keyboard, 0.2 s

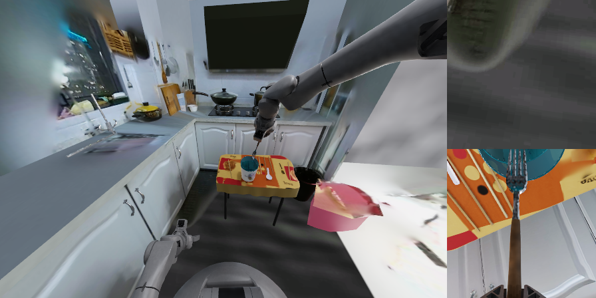R 220 312 685, 18 70 69, -88 -20 43, 10. L -217 844 395, -3 86 51, 100 2 3, 119. Base. Camera 662, 0 51 86, 100 1 0

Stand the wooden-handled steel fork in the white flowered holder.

R> a3 s1 q2 l2 x10
